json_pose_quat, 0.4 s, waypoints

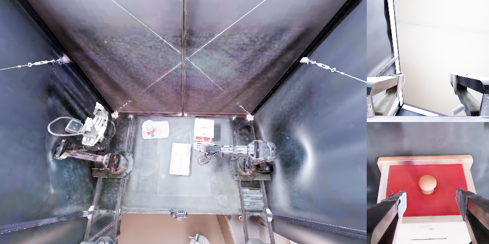R 152 -160 107, 41 -3 -91, 9 100 0, 45. L 62 313 752, 25 -22 94, -96 7 27, 64. Camera -202 0 1256, 42 -1 -91, 1 -100 1
{"right": {"position": [0.152, -0.160, 0.107], "rotation": [0.209, 0.045, 0.977, -0.007], "gripper": 0.045}, "left": {"position": [0.062, 0.313, 0.752], "rotation": [0.731, 0.168, 0.016, 0.662], "gripper": 0.064}}

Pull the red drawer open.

{"right": {"position": [0.196, -0.164, 0.057], "rotation": [0.211, 0.043, 0.976, -0.015], "gripper": 0.046}, "left": {"rotation": [0.731, 0.168, 0.016, 0.661]}}
